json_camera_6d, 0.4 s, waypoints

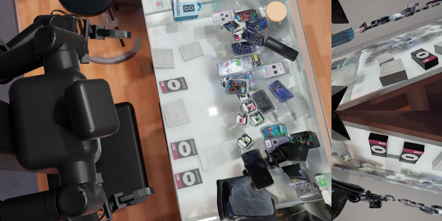R -55 314 1562, 88 -17 44, 33 -44 -84, 87. L -145 -305 1685, 92 2 39, -38 -15 91, 103. Camera 1768, 0 -17 -99
{"right": {"position": [-0.055, 0.314, 1.562], "rotation": [-0.332, -0.884, 0.329, 0.332, -0.436, -0.837], "gripper": 0.087}, "left": {"position": [-0.145, -0.305, 1.685], "rotation": [-0.076, 0.989, 0.128, -0.383, -0.148, 0.912], "gripper": 0.103}}

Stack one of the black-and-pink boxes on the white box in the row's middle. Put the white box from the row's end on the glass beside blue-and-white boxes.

{"right": {"position": [-0.048, 0.274, 1.625], "rotation": [-0.389, -0.552, 0.738, 0.100, -0.821, -0.562], "gripper": 0.087}, "left": {"position": [-0.125, -0.272, 1.737], "rotation": [-0.222, 0.765, 0.605, -0.259, -0.644, 0.720], "gripper": 0.103}}
